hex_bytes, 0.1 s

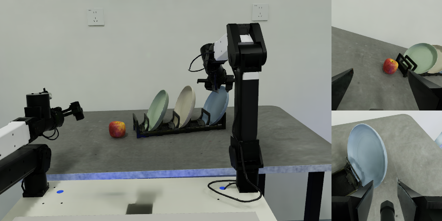R 223 275 1273, 32 66 68, 92 -6 -38, 34. L -340 301 1068, 20 12 97, 93 -33 -15, 88. Camera 467, -1 27 96, 100 3 0

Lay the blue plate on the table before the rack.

83C7E78457D47D57E29C3800800800800800800000
